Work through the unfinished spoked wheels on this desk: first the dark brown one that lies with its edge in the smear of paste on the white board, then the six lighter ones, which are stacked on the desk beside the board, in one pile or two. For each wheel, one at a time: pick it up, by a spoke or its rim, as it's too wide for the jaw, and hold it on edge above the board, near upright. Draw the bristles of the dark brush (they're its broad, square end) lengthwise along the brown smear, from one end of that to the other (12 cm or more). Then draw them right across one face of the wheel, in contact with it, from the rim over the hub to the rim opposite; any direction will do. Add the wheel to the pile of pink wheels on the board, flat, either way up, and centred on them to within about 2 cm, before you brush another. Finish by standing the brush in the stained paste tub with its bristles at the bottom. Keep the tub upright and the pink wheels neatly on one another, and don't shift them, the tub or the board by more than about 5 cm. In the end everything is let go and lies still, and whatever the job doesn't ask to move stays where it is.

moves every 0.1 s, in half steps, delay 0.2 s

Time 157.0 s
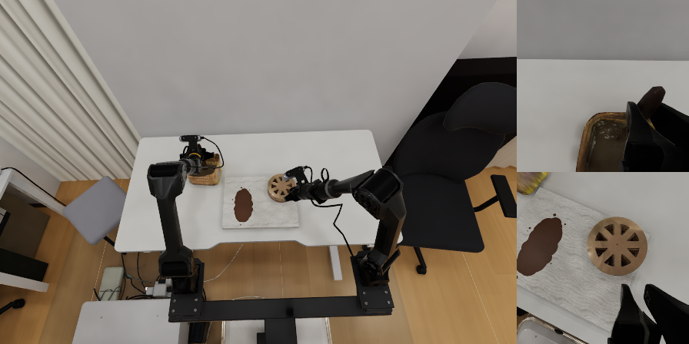C559 R524754376476587542590503543022 L422757431497564577600500504020

hold
hold
L499502506
L499508511
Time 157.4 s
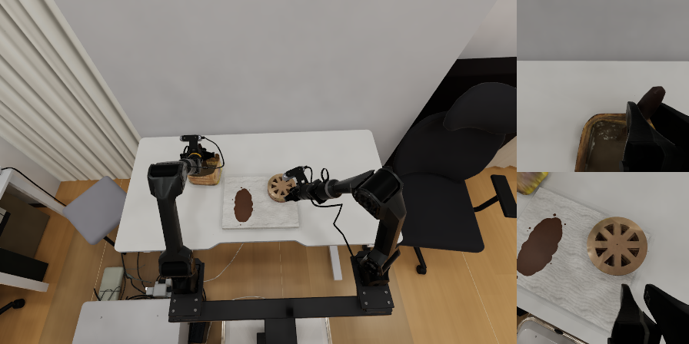C559 R524754376476587542590503543022 L422757431497563577600501503020

L501508512
L498510512
L498512512
L500512513
L498508508
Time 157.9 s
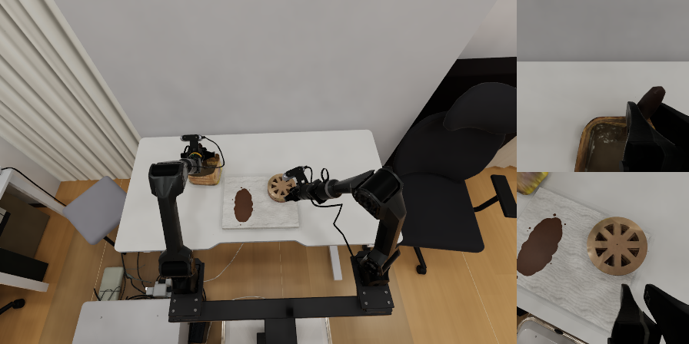C559 R524754376476587542590503543022 L422759433497563578600501503020

L499504506
L498502504
hold
hold
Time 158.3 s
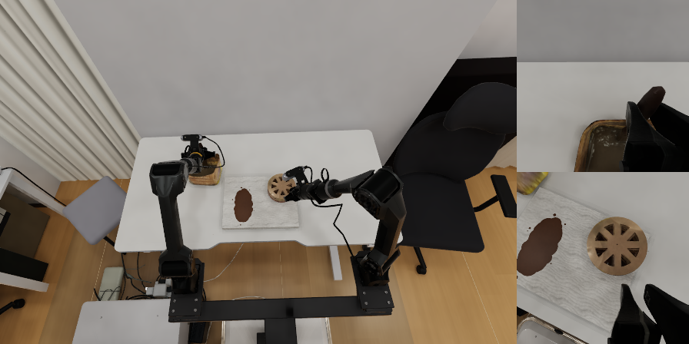C559 R524754376476587542590503543022 L422760434497563578600501503020

hold
L498502499498500499523
L498502499498500499523
L498502499498500499517
L496504498
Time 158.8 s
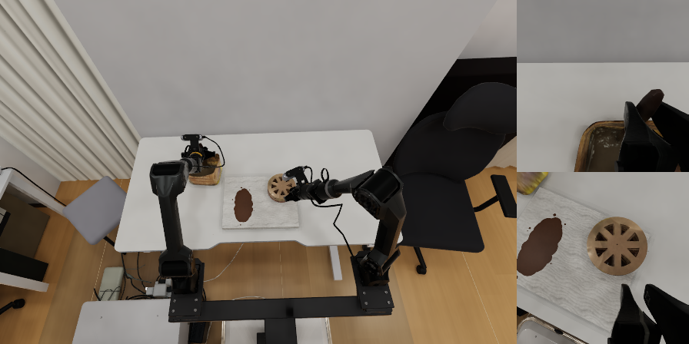C559 R524754376476587542590503543022 L422760435497563578600501503032

L497504496
L499504497
hold
L499490484
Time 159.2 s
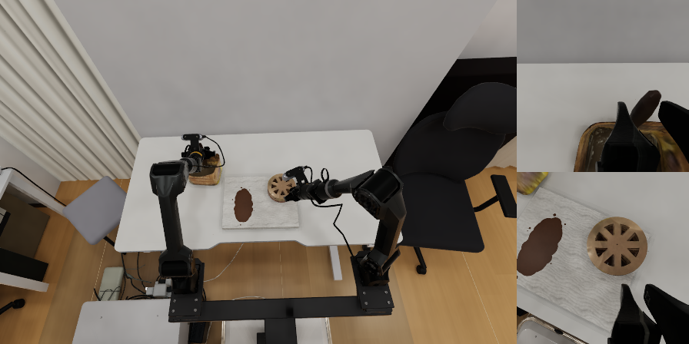C559 R524754376476587542590503543022 L423760435498563578600501502041

L500476470
L503450452
L503424443
L502402445
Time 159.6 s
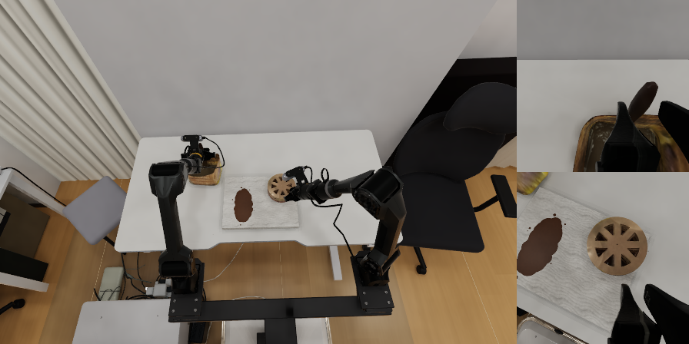C559 R524754376476587542590503543022 L423758430498564577600501502041

L501392446
L501426464
L499464479
L499494488
